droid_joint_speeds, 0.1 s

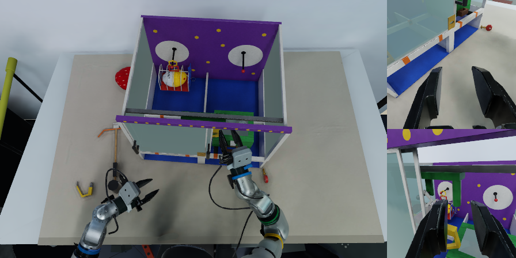R joints -51 -37 9 -30 62 40 -30, 382 -102 290, 95 27 16, 28 -96 0, 30. L joints 12 64 32 -36 -57 37 -37, 258 130 149, 54 -77 -35, -82 -57 0, 37. Camera 75 -10 1044, 39 1 -92, -2 -100 -1

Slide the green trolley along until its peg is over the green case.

[-0.28, 0.12, 0.14, 0.43, -0.17, -0.09, 0.14, 0.67, 0.00, 0.00, 0.00, 0.00, 0.00, 0.00, 0.00, 0.57]
